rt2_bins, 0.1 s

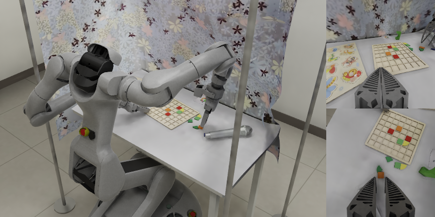R 527 -127 40, -7 19 -98, 95 31 0, 31. L 451 194 19, 75 -25 -61, -32 -95 0, 0. Camera -855 -990 1234, 64 52 -56, 63 -77 0

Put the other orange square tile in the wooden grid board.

0 127 130 126 128 128 128 186 128 128 128 128 128 128 255
